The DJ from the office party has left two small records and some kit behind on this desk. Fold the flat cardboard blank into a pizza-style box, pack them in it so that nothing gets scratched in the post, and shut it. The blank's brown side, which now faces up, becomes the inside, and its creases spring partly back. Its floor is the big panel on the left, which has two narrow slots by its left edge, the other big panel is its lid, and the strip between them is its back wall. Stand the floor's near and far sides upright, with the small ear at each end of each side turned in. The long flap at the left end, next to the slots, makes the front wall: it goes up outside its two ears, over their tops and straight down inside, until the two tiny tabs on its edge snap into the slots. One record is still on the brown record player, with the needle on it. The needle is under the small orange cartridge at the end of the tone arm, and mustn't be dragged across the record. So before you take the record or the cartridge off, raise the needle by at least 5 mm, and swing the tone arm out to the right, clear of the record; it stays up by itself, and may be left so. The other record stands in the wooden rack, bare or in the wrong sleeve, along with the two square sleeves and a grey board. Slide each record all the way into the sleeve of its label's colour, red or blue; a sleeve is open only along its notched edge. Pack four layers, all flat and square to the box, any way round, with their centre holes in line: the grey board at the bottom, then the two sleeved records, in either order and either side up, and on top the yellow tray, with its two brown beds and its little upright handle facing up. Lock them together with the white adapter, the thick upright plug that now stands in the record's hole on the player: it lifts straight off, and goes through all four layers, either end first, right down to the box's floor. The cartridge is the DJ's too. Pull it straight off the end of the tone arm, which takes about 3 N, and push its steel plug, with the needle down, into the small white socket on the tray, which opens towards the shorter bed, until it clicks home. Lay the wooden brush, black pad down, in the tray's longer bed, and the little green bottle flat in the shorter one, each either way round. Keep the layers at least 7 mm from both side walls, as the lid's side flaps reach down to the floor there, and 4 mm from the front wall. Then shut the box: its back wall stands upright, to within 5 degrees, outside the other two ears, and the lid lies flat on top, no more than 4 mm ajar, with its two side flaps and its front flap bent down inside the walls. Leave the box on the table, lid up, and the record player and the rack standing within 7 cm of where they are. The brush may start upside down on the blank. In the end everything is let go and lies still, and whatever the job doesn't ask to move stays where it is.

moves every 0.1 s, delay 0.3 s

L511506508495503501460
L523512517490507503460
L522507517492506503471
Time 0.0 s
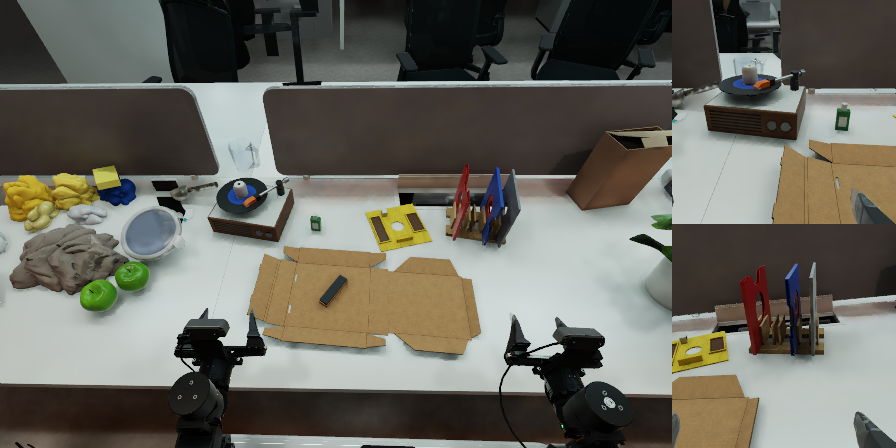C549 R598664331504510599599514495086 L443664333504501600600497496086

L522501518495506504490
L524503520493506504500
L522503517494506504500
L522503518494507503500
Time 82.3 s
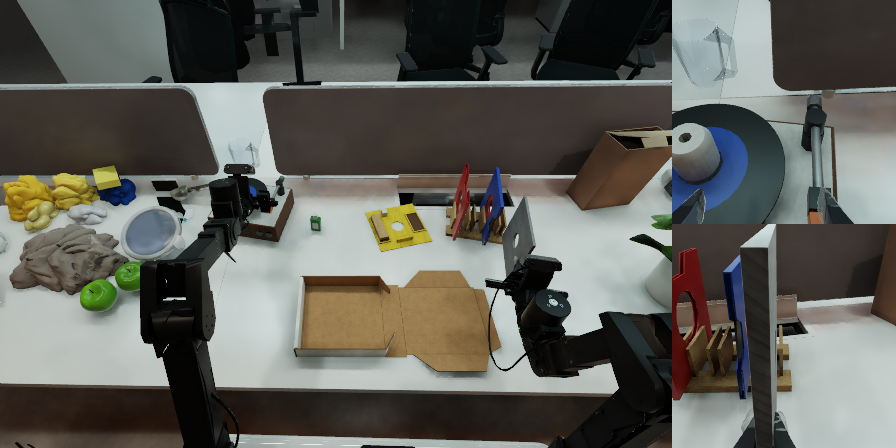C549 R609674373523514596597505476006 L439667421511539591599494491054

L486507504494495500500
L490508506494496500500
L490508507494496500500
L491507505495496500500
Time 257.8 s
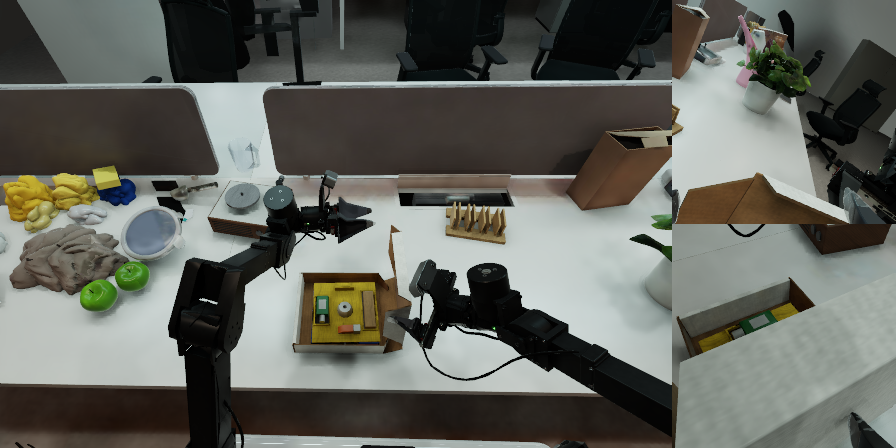C549 R529663339428554544553502585080 L518644375600493496493451413079

L501519496514506504500
L502516497515506504500
L502517496514506504500
L502513496510504503500
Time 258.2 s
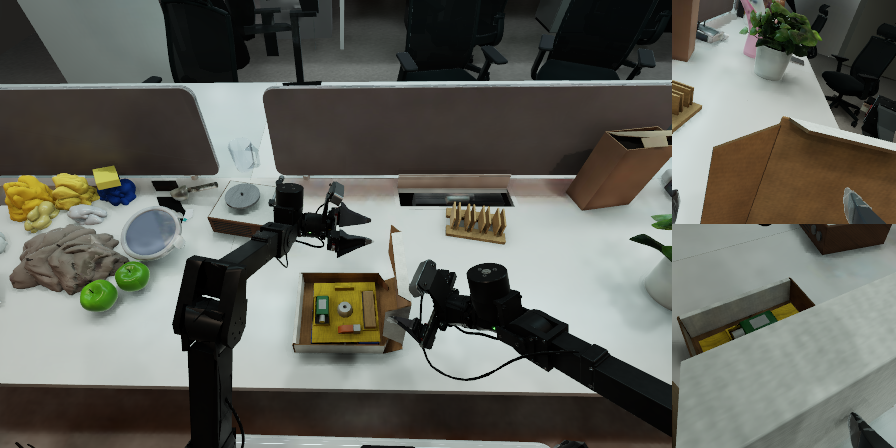C549 R529663339428554543553502585080 L518655376599505490492469405079

L505508497509504503500
L508503498509504502500
L509503498509504502500
L509504497508504501500
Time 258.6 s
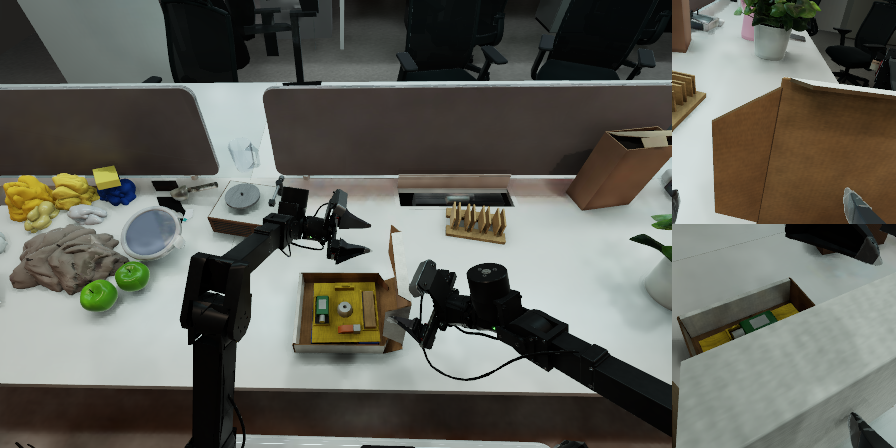C549 R529663339428554543553502585080 L517661377598512487490481402079

L508503498507503501500
L508502498507503501500
L507501499506503501500
L504499498504502500500
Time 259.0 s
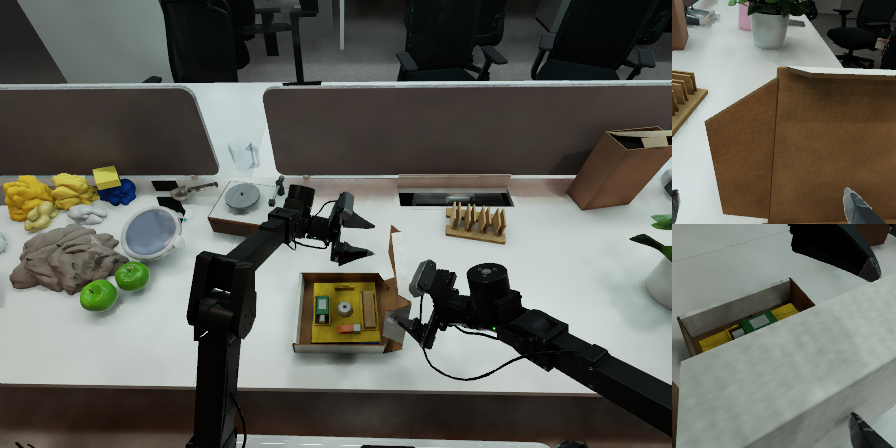C549 R529663339428554543553502585080 L520663377597518486487489401079

L502498498
L502497498
L502495499502502498500
L502495499502502498500
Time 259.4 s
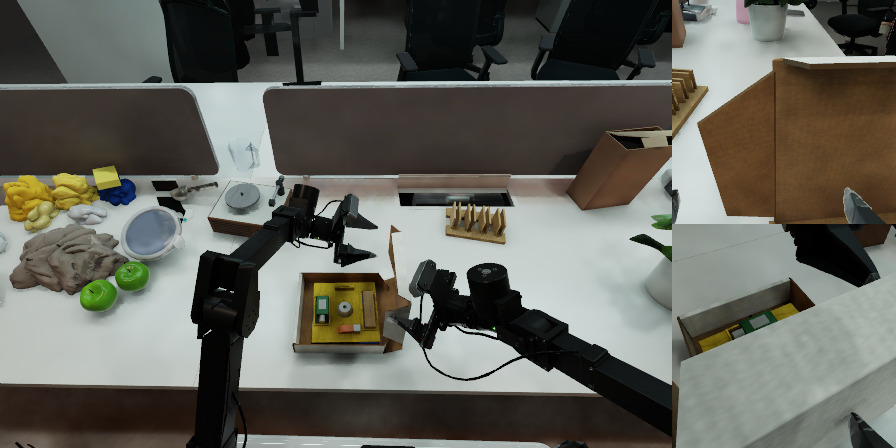C549 R529663339428554543553502585080 L521665377597521485486493401079

L501496498
L501498497
L501499498
hold
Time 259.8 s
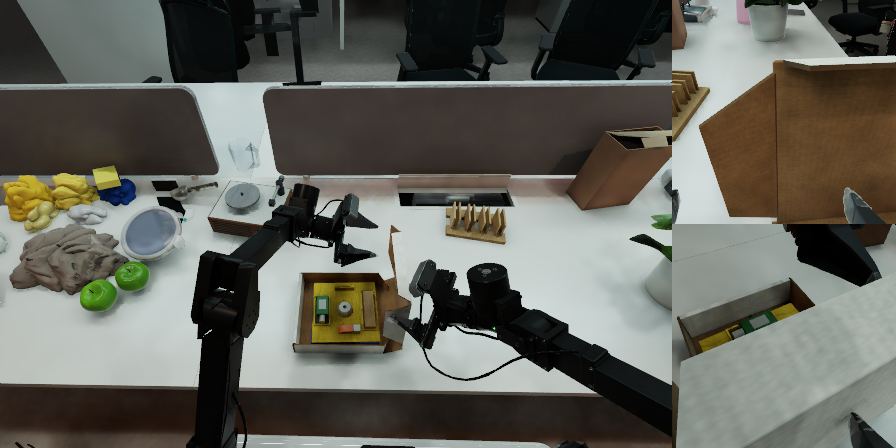C549 R529663339428554543553502585080 L521664377597521485486495401079

hold
hold
hold
L514501502500501500500
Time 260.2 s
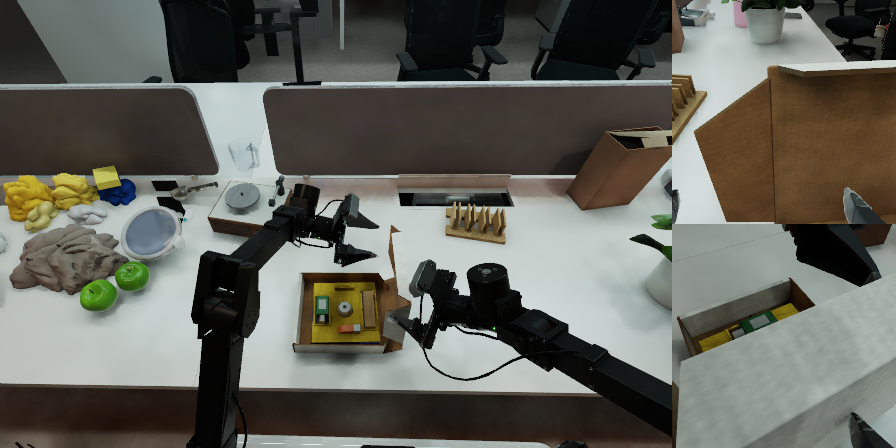C549 R529663339428554543553502585080 L521664377597520484485495401079

L527501504500503500500
L531500505
L524500505
L514501506
L508501507
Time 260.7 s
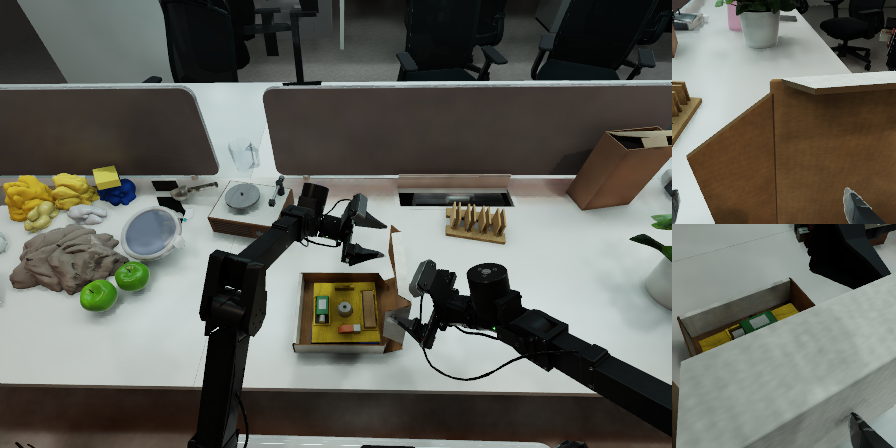C549 R529663339428554543553502585080 L528664377596519480481496402079

L504500506
L501500505
L500500500
L499501495
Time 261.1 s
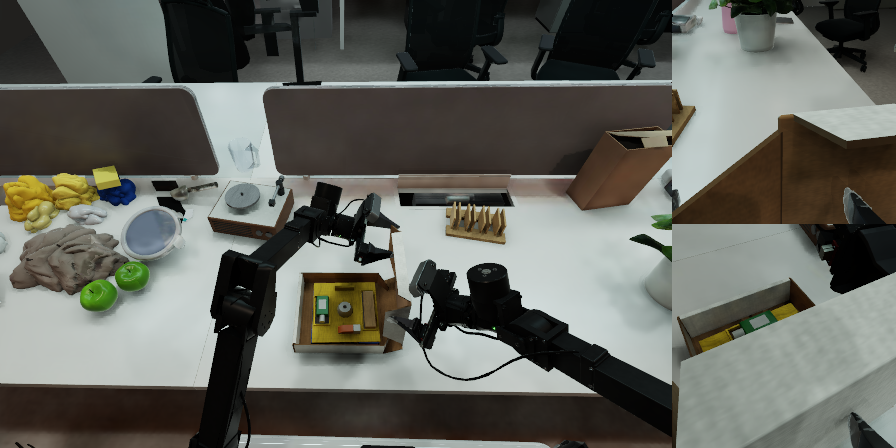C549 R529663339428554543553502585080 L533664377596519479480495402079

L495500493500496501500
L492495493501494500500
L490494494502491500500
L491494492501490499500
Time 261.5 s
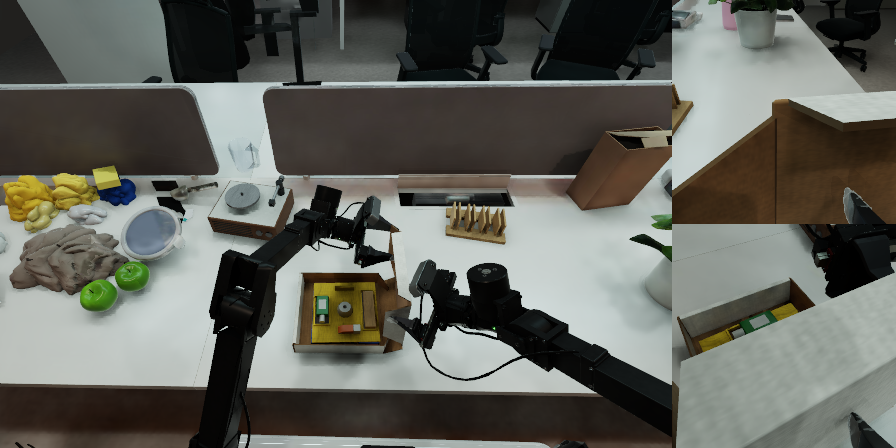C549 R529663339428554543553502585080 L533666376596519480481494402079

L495494488501487499500
L498494484500485499500
R500500505 L502494482500486499500
R499501508 L504493481500489498500
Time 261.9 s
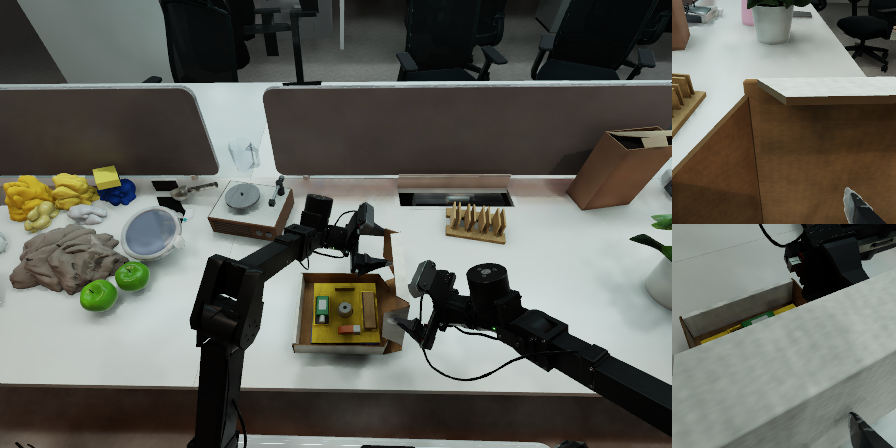C549 R529663338427554543552503585080 L529666373598520491492495400079

R498501511 L505493482500492498500
R498501512 L505493484501494498500
R499500509 L503494492501496499500
R500499506 L502494497
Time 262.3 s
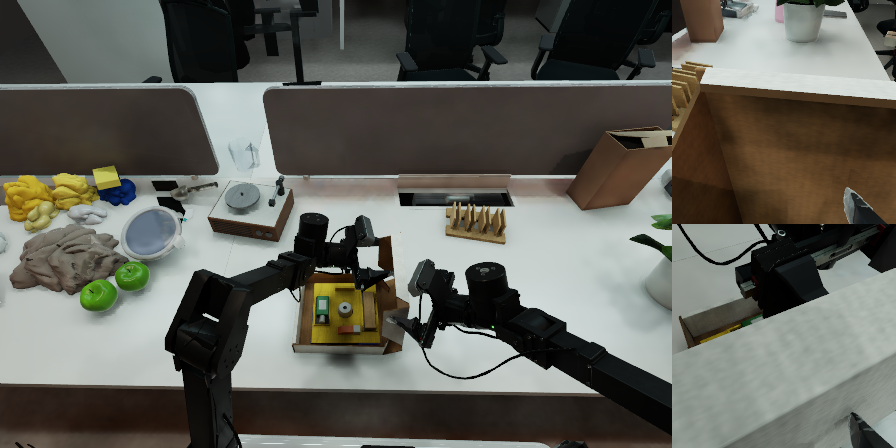C549 R529663339427554542552503585080 L528666366598521508509494401079

R500498505 L502494498
R500498505 L502494498
R503498504502496499500 L502494503
R505498501502490499500 L501494508
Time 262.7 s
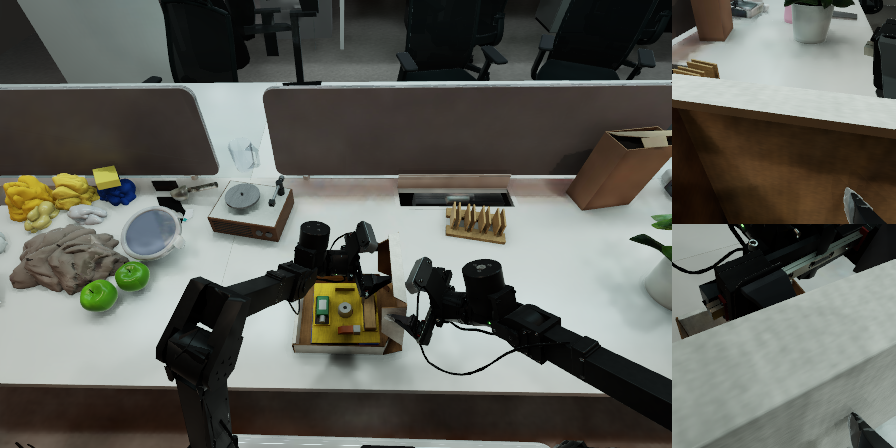C549 R528664340427554541551504586080 L528666363597521512514494401079

R505499497501485499500 L500496511
R503501493500483499500 L497502513
R502501491499484500500 L482504511
R501501490498485500500 L467504508
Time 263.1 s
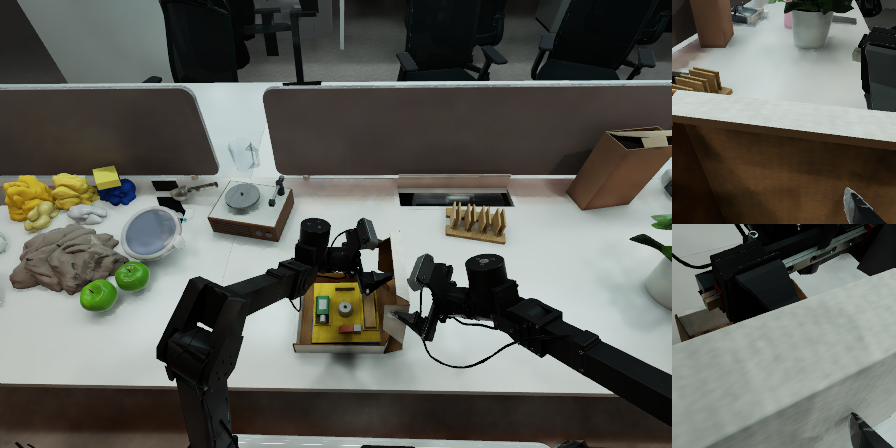C549 R529663342425554538547502588080 L529664364597519512513496401079

R501501490498486500500 L460504506
R500501490498490500500 L461502503
R499501491498494501500 L461502502
R497501492497497501500 L462502501
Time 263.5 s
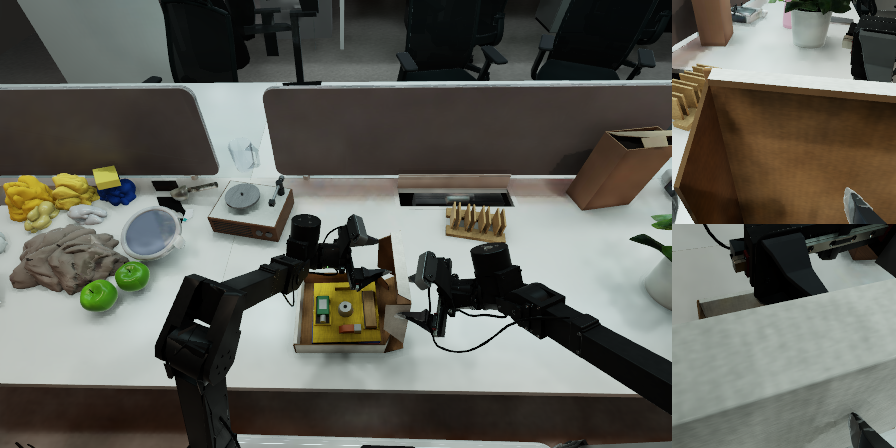C549 R531663342421555527532501595080 L522664367598519511512494401079

R497500493497497502500 L463510498500500502460
R497500493497497501500 L466518493500500504460
R497500493497497501500 L466523490499501505460
R498500495 L478515493500500504460
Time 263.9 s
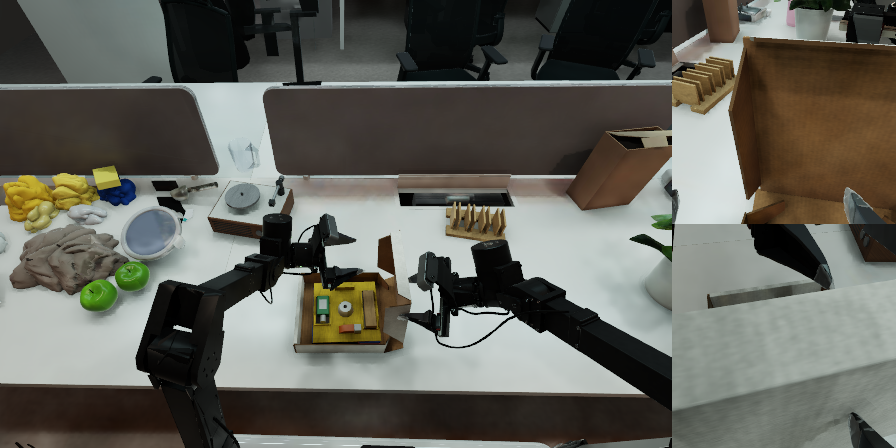C549 R531663341420555523528500596080 L508664367598519511512495401073

R498500496 L477515493500501503464
R499500498 L473517491500501504480
L466522489499501504500
L477517493499500503500
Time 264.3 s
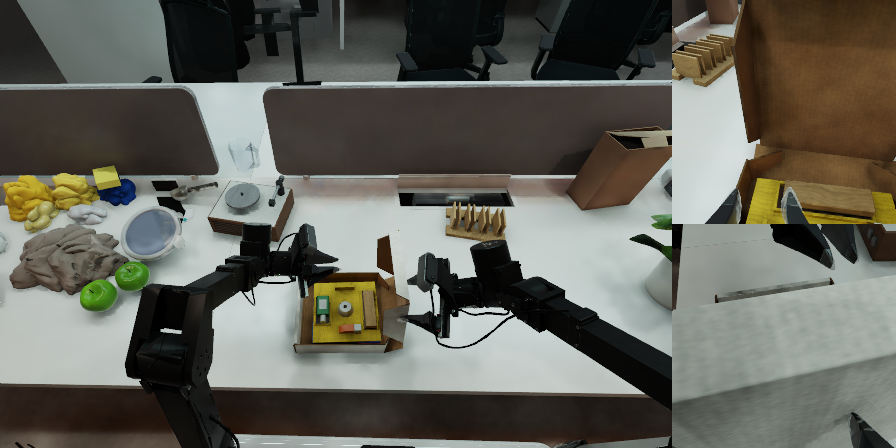C549 R531663340419555521526503596080 L498670364597523510511495401011

L478517492499501503500
L473518491499502503500
L466523487498502504500
L477516489498501503500
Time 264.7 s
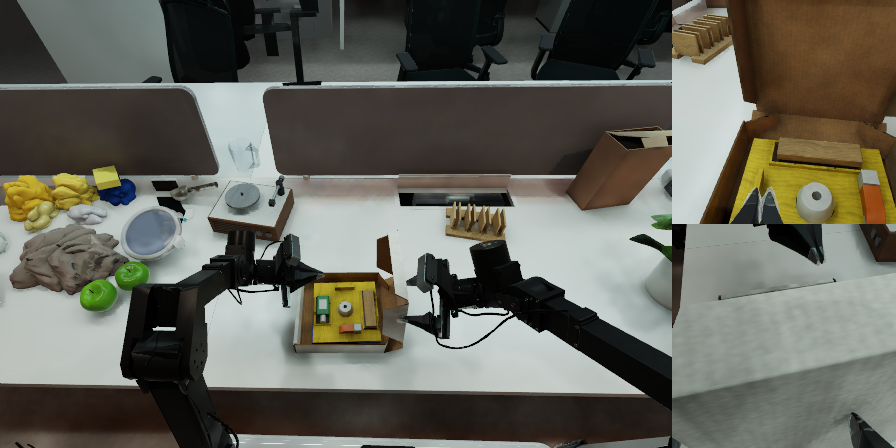C549 R531663339419555520526503597080 L488675361596526509511496401000

L479516489499502503500
L474519490499501504500
L470523488498501504500
L477518489498501504500
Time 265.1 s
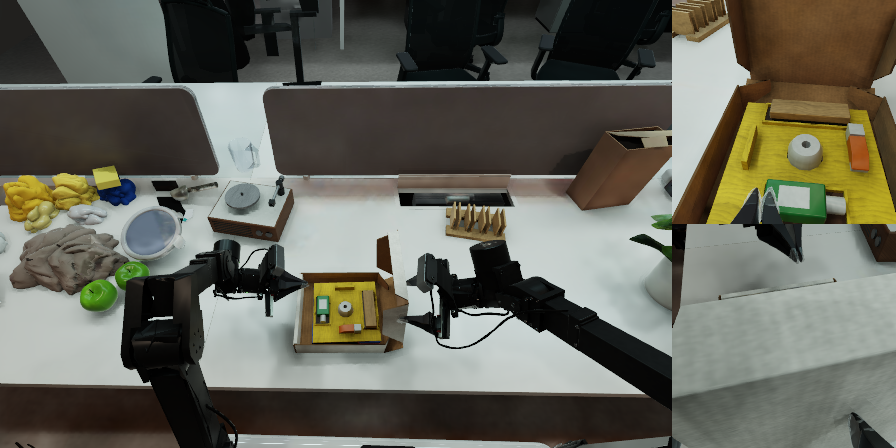C549 R531663339419555520526503597080 L479681358595529508509496401000

L487518491498502503500
L492519493498502503500
L493520494497501503500
L494517494497501503500
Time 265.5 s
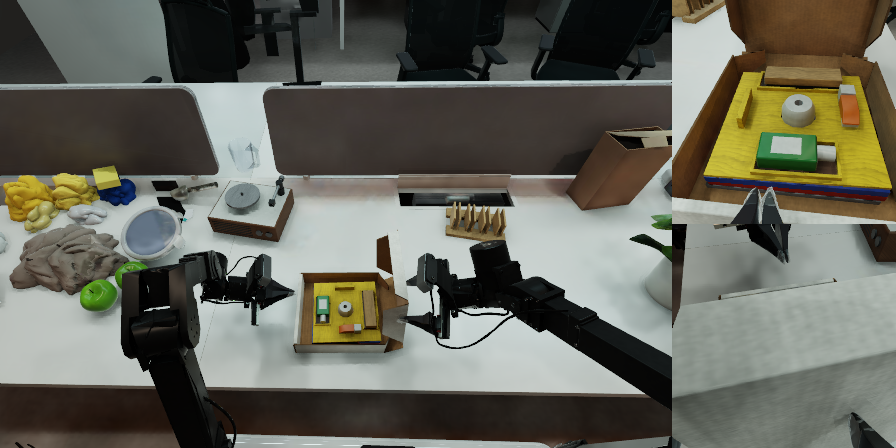C549 R531663339419555520526503597080 L470686356595532507508497400000

L495515495497501503500
L495514495497500503500
L495513495497500502500
L495513496497500502500
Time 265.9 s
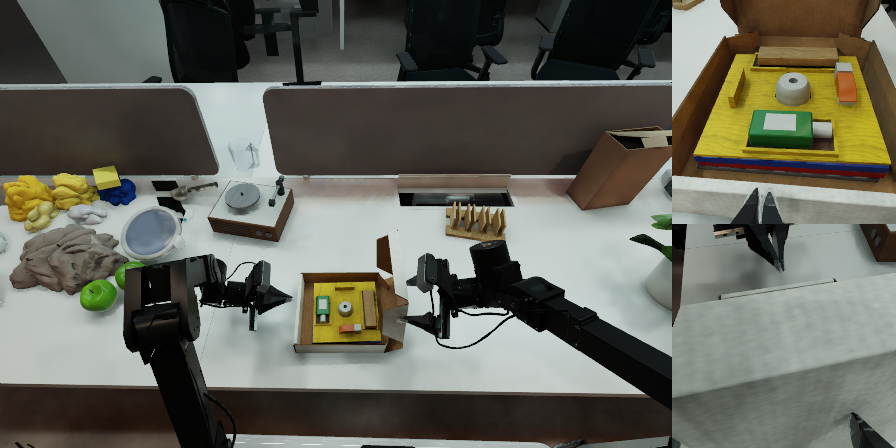C549 R531663339419555520526503597080 L469691355594534505507497400000

L495513496497500502500
L496511496497500502500
L496508496497500502500
L497505496
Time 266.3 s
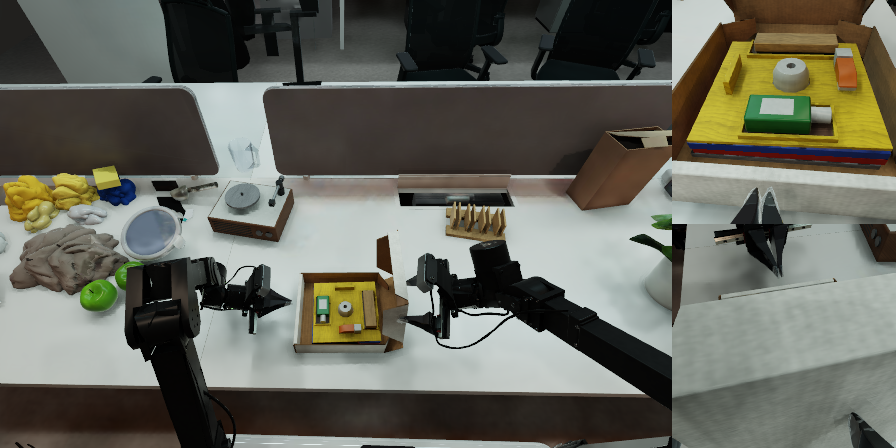C549 R531663339419555520526503597080 L468695354594535505507497400000

L497505496
L497504496
L497504496
L499503496
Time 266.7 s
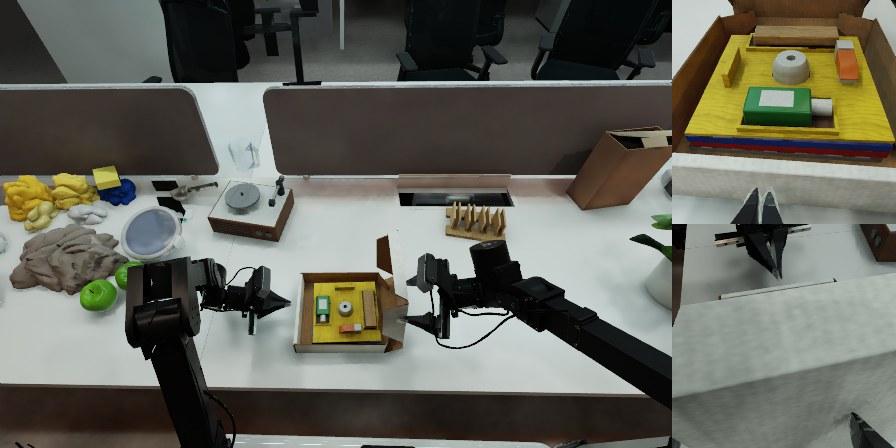C549 R531663339419555520526503597080 L468696354593536505507497400000

L500502497
hold
hold
hold
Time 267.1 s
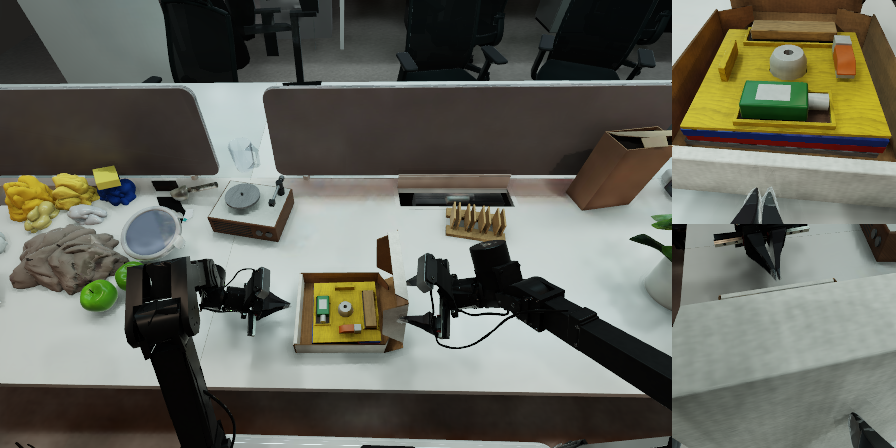C549 R531663339419555520526503597080 L467697354593537505507496400000

hold
R493500500501497499500 L507506500
R485500500501493497500 L514511499
R480500500501491496500 L513508501
R481501499501491495500 L510502503
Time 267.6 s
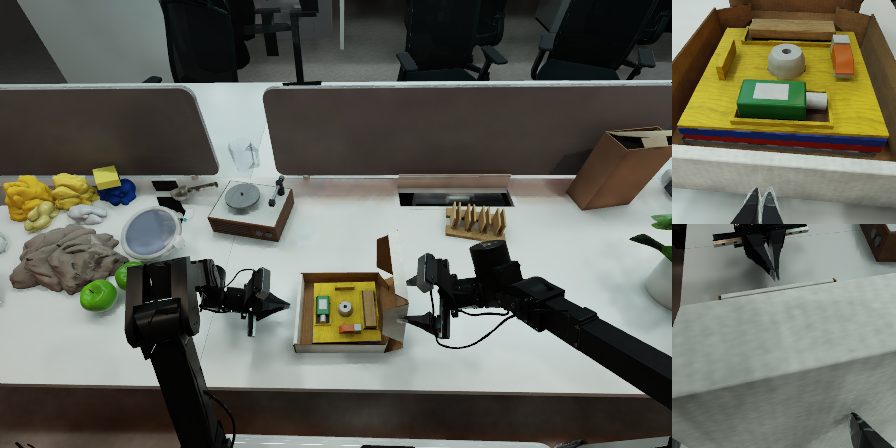C549 R530663339419555519525503597080 L467697353593537504507495400000

R482504499500491495500 L504497504
R482506498499492495500 L502496503
R482508498499493495500 L501496503
R482508498498493495500 L501496502
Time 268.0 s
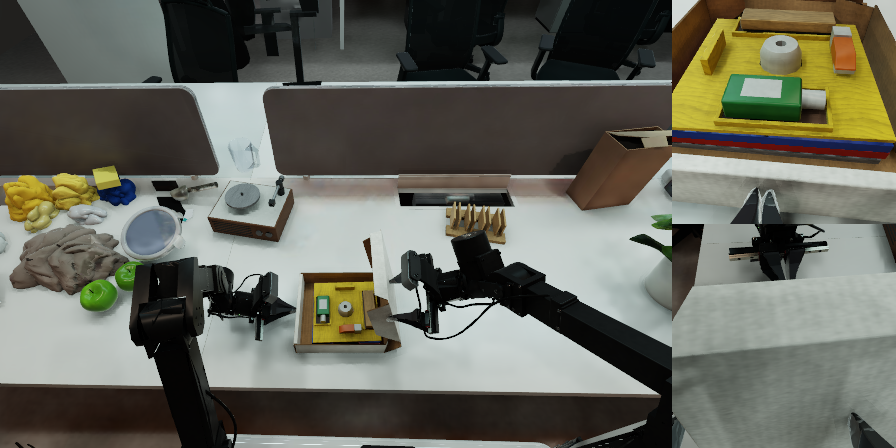C549 R523663340419558511514501599080 L471701352593538504507493400000

R489506499499495496500 L501496502
R492506499498497496500 L502496502
R492506499498497497500 L501497502
R491507499498497497500 L501497502
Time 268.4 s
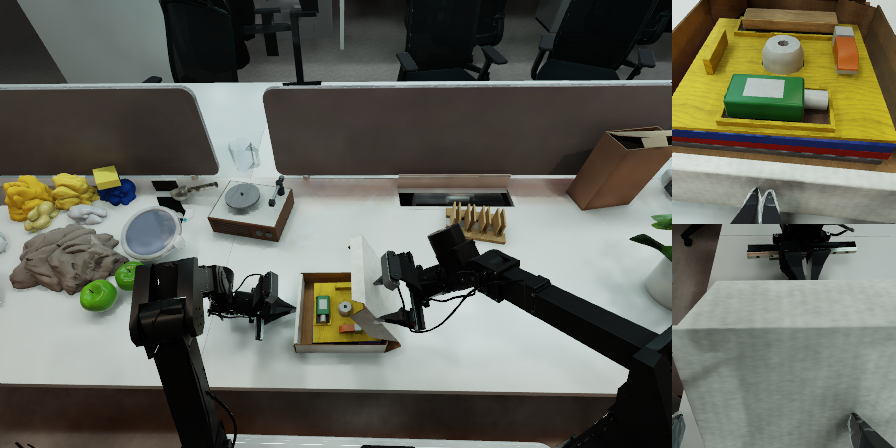C549 R516665339421562502505503600080 L471701353593538504507494400000

R495505498499498498500 L501498501
R495504498499499498500 L501498501
R494504499499498498500 L501498501
R493505499498498498500 L501498501
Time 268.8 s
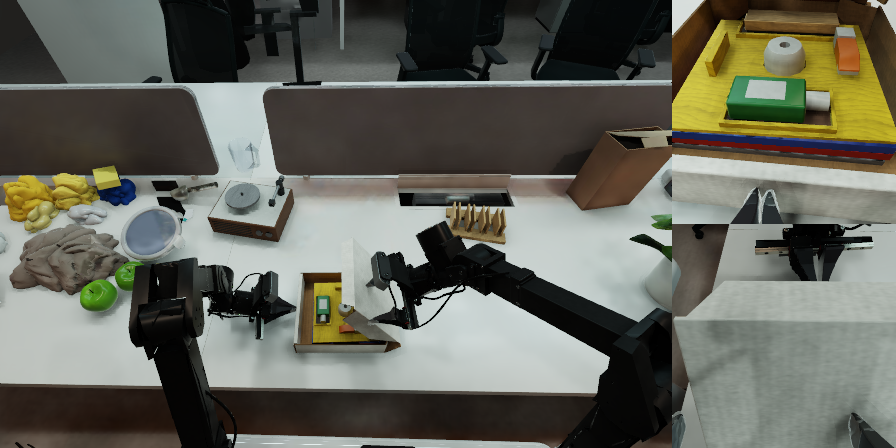C549 R513667339423564497501505600080 L471700353592538505507494400000

R494506499498498498500 L501498501
R494505499498498498500
R497503498
R499501498
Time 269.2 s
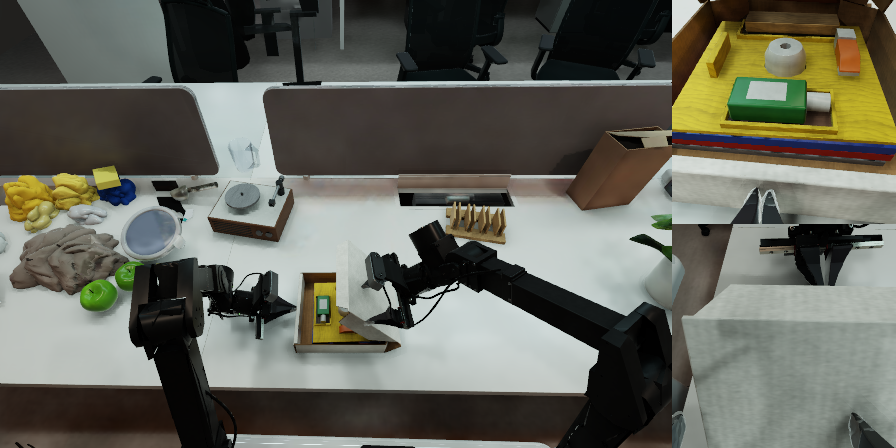C549 R511668339424565495499507600080 L471700353593537505507495400000

hold
hold
hold
hold
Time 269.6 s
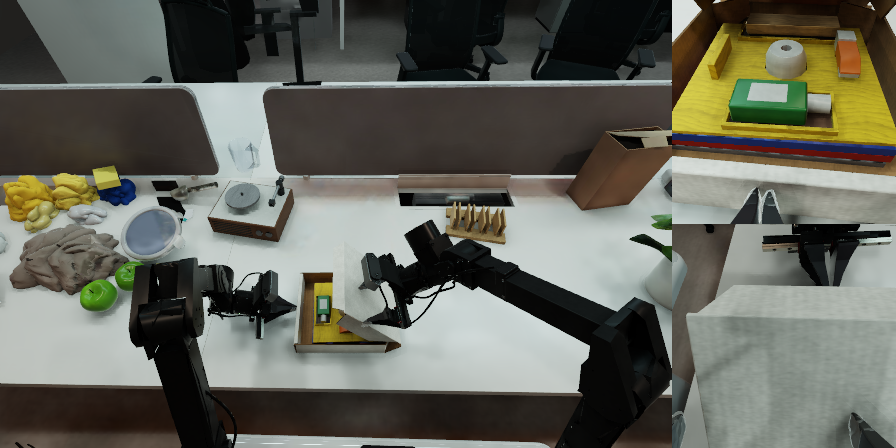C549 R510669339425566493498508600080 L471700353593537505507495400000

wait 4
R494504500500501499500
R489508500
R485510501500502498500
R485511502499502498500
R485510502499502498500
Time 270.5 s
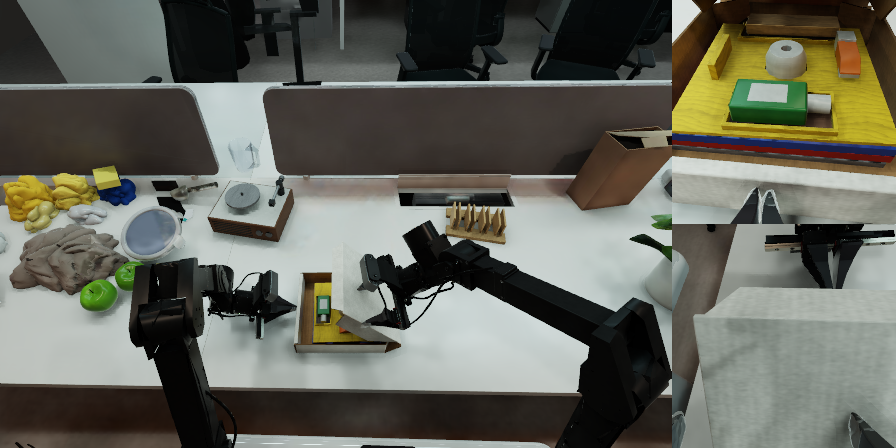C549 R509669338425566492497508600080 L471700353593537505507495400000

R487510503500502498500
R488511503500503498500
R488511503500503498500
R488511503500502498500
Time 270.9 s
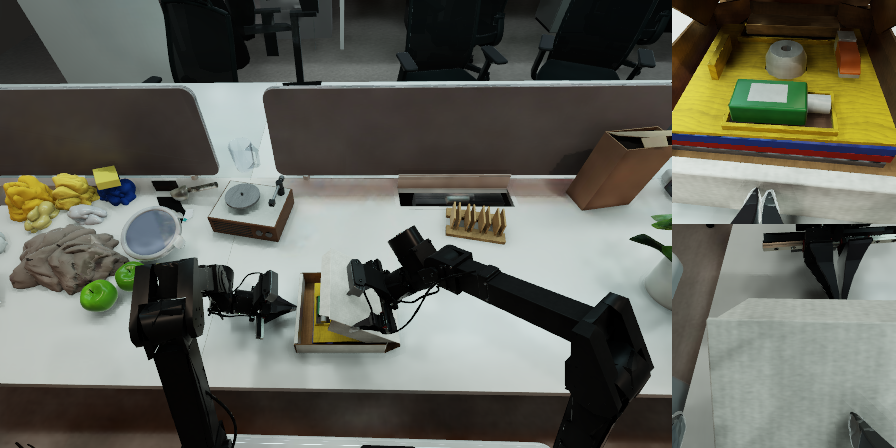C549 R503673338427568492498510600080 L471700353593537505507495400000

R490511502500502498500
R491511502500502498500
R490511503500502498500
R490513503500502498500
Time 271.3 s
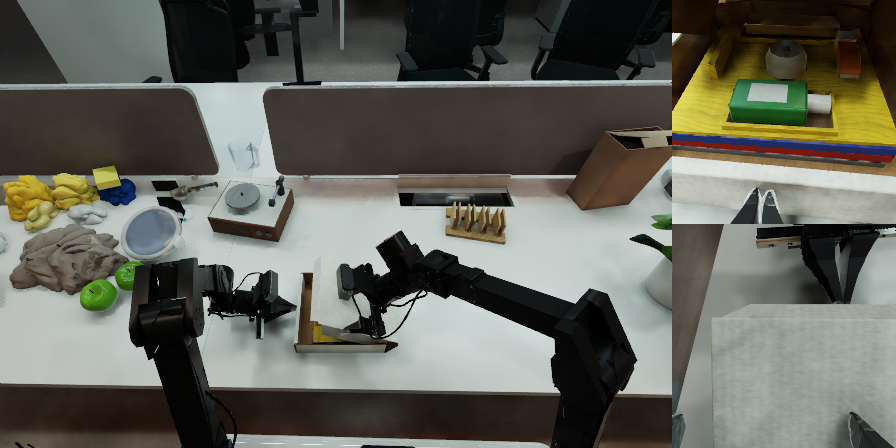C549 R499677338428569493499510599080 L471700353593537505507495400000

R491515503500503498500
R492517503500503497500
R492518503500503497500
R495512502
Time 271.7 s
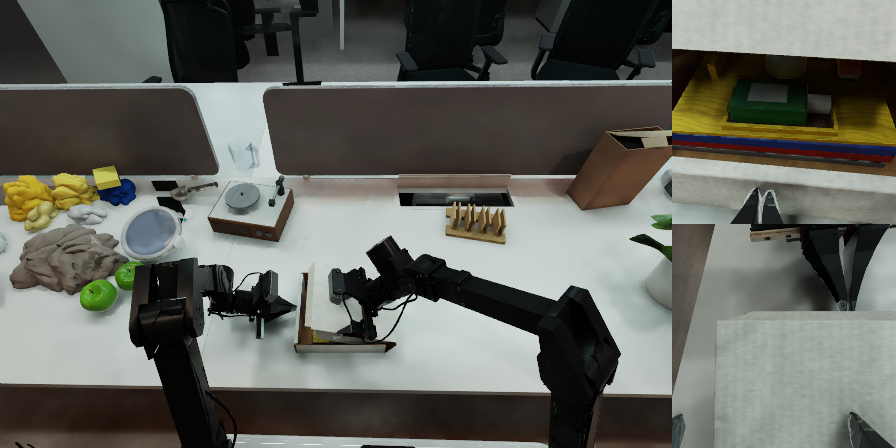C549 R495682338430571493500511599080 L471700353593537505507495400000

R496508503
R497508503
R496511503500502499500
R497511502
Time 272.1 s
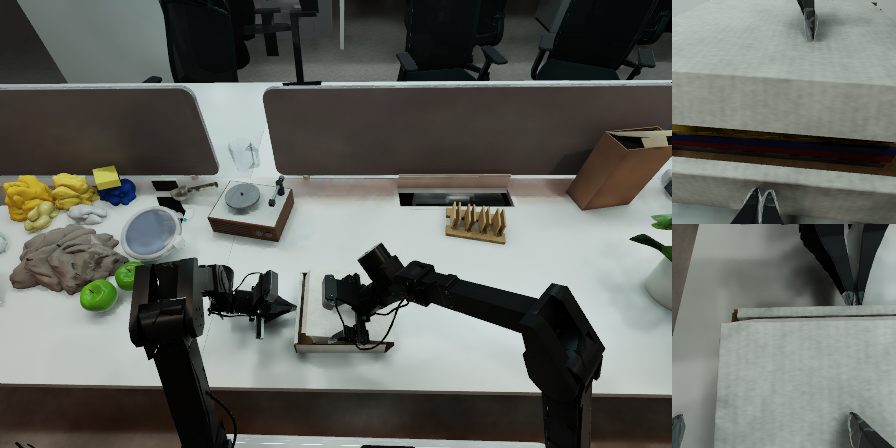C549 R493687338432573493502511599080 L471700353593537505507495400000

R498509502500502498500
R499508502
R499509502
R499510502501502498500
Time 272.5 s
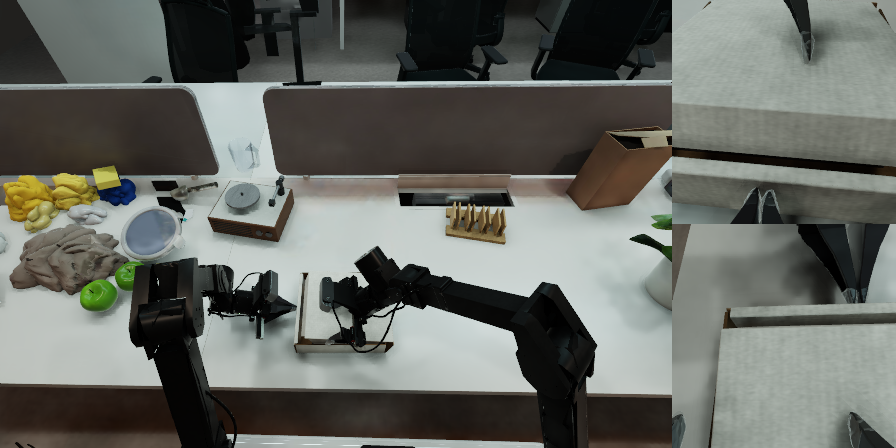C549 R492690338432573494503511599080 L471700353593537505507495400000

R499508502
R500505502
R501503502
R501503502
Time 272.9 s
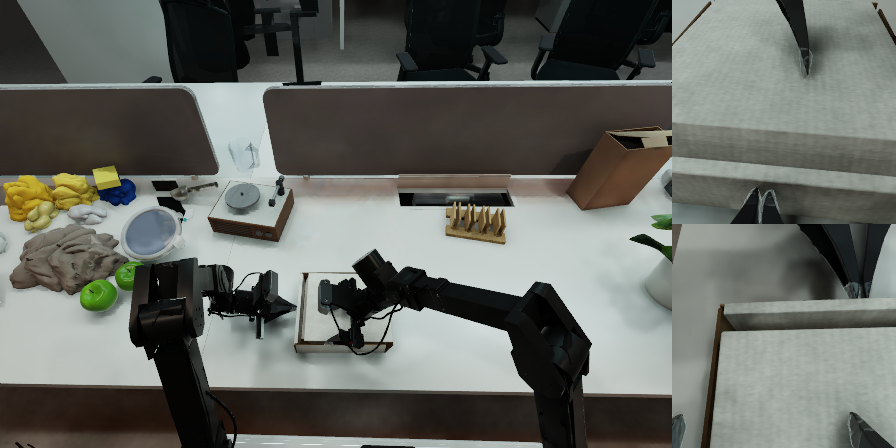C549 R491692338433574495504511599080 L471700353593537505507495400000

R501503502
R501503501
R502503501
R502503501
R502503500
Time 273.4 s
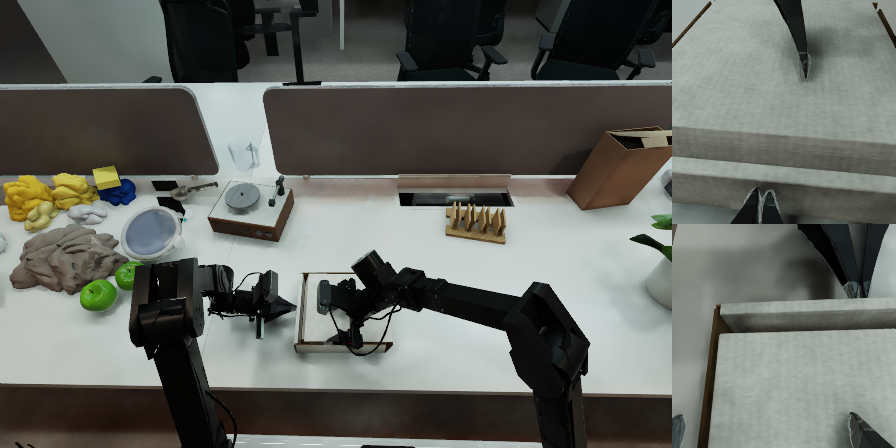C549 R491693339433574495504510599080 L471700353593537505507495400000

R502502500
R502502500
R502502500
R502502500
R502502500
R501502500
R501502500
R501502500
R501502500
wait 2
R501503500
R501504500
R501504500
R501503500
R501491500
R501479500
R513480508500500503460
R522481516502499509460
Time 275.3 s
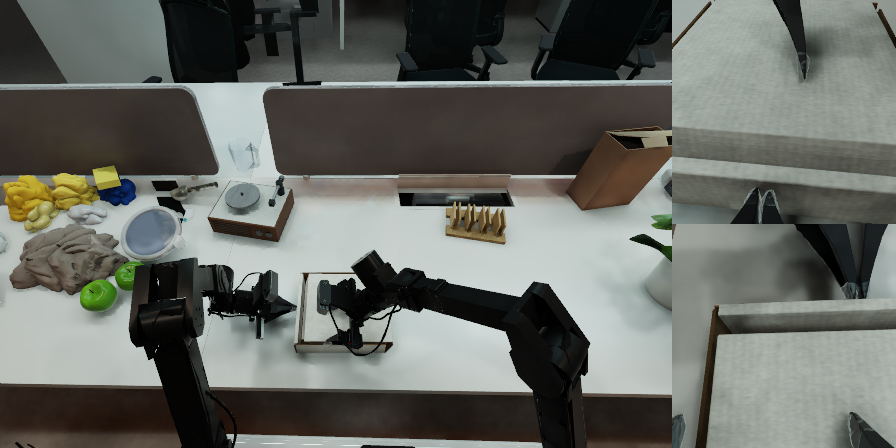C549 R491693339433575496505510599080 L471700353593537505507495400000

R524480522504499514460
R521477522506498516460
R518475520507496517464
R520476521507496516480
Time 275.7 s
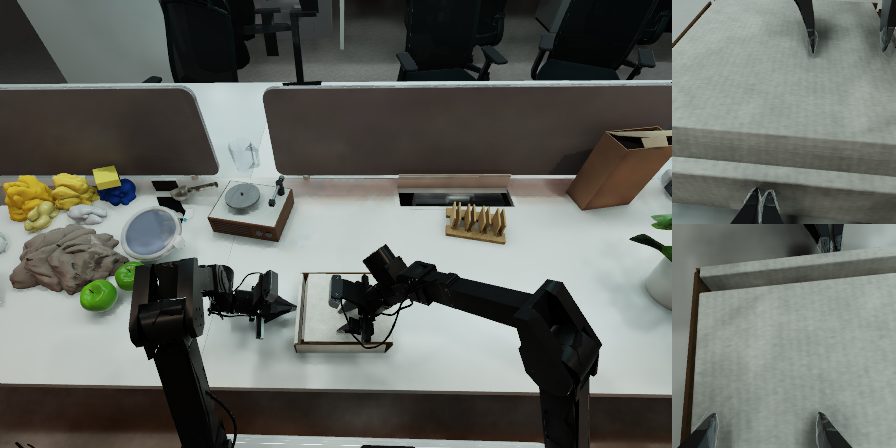C549 R500693343436577497511513599042 L471700353593537505507495400000

R523479516507496516500
R525480510508496516500
R525480508508496516500
R526481506508496515500
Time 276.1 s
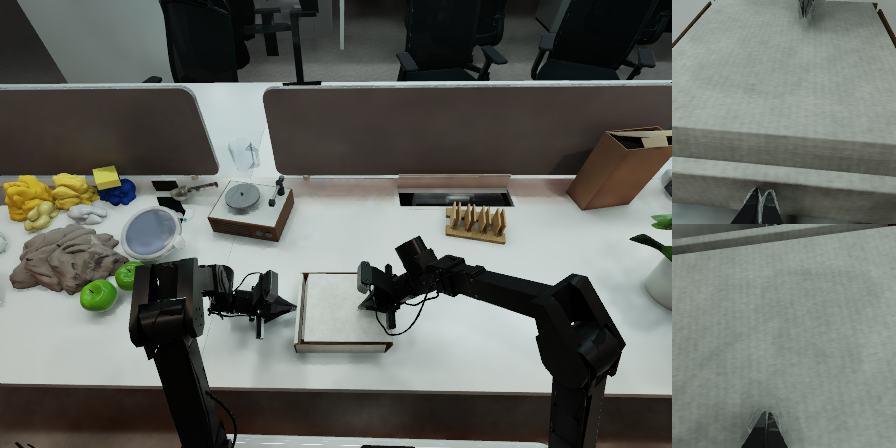C549 R512692350429570501513512598000 L471700353593537505507495400000

R527483504509496515500
R528485502509497515500
R518497502509497516500
R508509502510497516500
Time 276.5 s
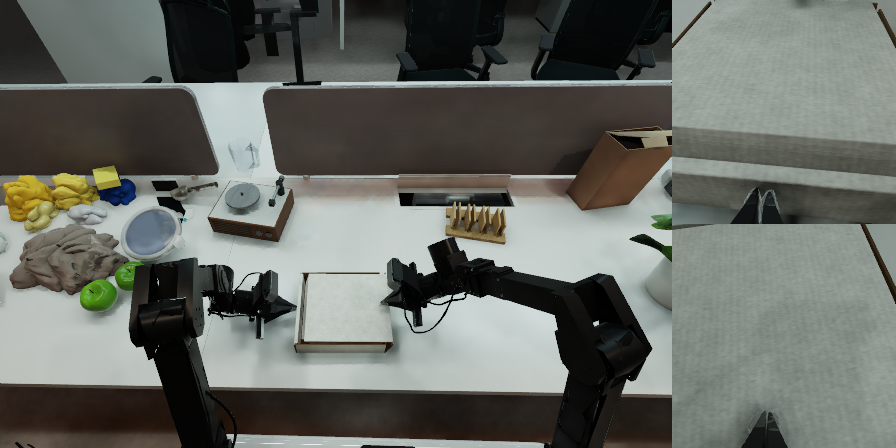C549 R526692353422563504514511598000 L471700353593537505507495400000

R500512502509496515500
R497499503509496511500
R493486504508496509500
R487482503507496508500
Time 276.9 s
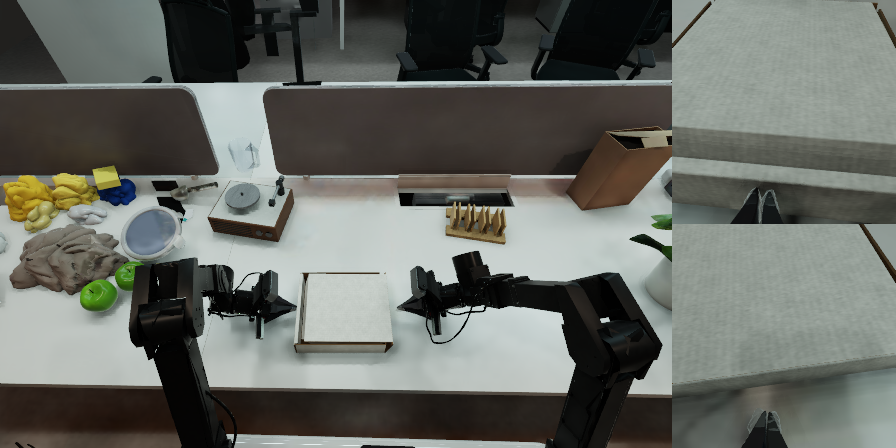C549 R534698352416554508515510598000 L471700353593537505507495400000

R483484502506496507500
R479485501506496506500 L501500500
R480486501505496506500 L502500500
R482486502505497505500 L503500500
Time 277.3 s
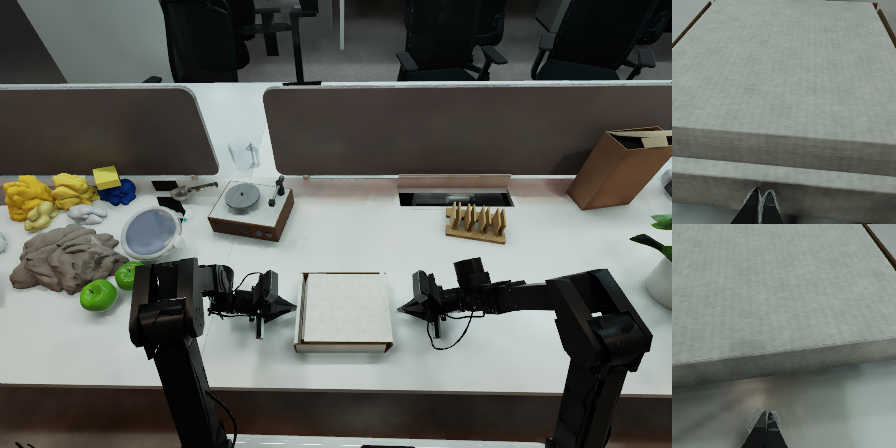C549 R534700353414551509515507599000 L471700353593537505507495400000

R483486503505497505500 L503500500
R483485503505497505500 L503501500
R483485503506496506500 L503501500
R481483502506496506500 L502501500
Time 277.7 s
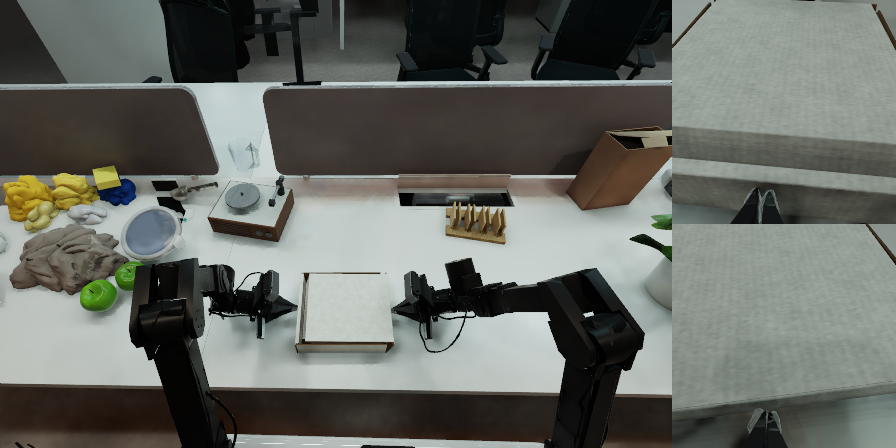C549 R529700353414550509514508599000 L472699353593537505507495400000

R479482501506495507500
R480481500507494507500
R482480499507493508500 L502501500
R484480499507493507500 L502501500
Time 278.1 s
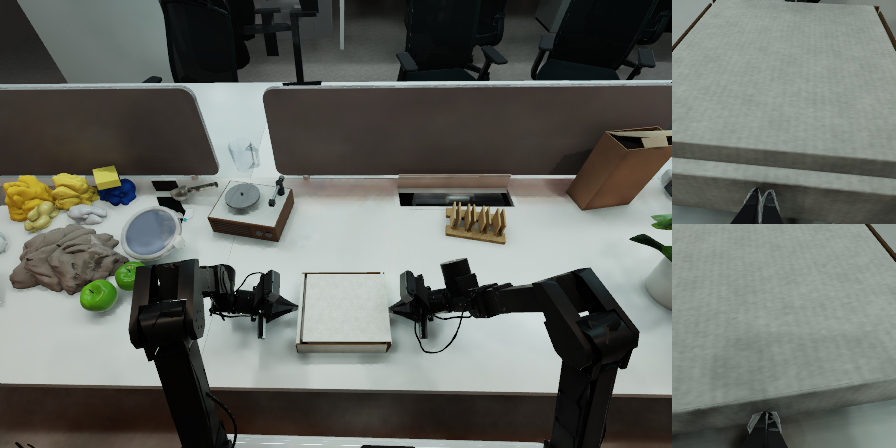C549 R527701353415552510517509598000 L472699353593537505508495400000

R484480499507493507500 L502501500
R487480498507493507500 L500501499
R490480498507493508500 L498501499
R493480498507493508500 L497501499
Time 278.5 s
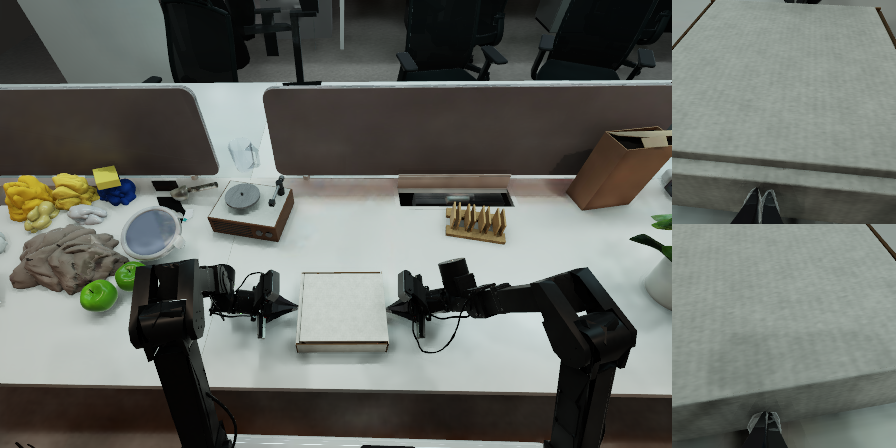C549 R527702354415552511518509598000 L472699353593537505508495400000

R495480498507493508500 L495501499
R500479498506493508500 L490498499
R503479499506494507500 L486496499
R503479500506495506500 L486495499
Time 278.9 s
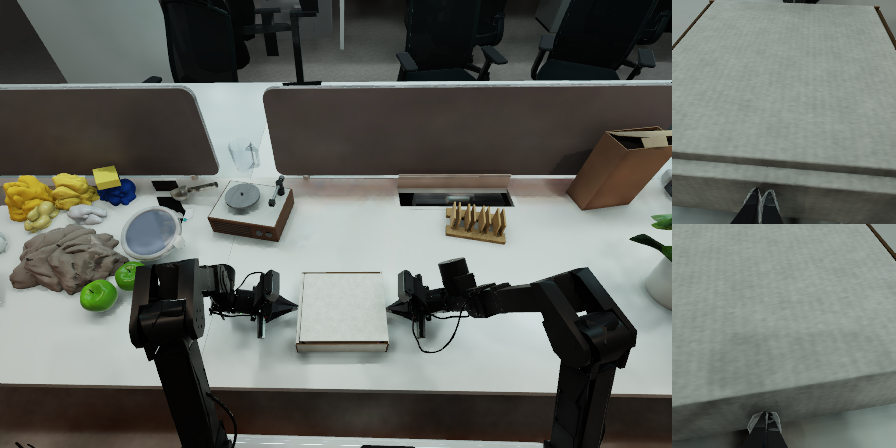C549 R527701354415552510517508598000 L472699353593537505507495400000

R500480500506495506500 L487498499
R499480500506495506500 L491501499
R500480500506495506500 L493502500
R501479500506496507500 L494503500
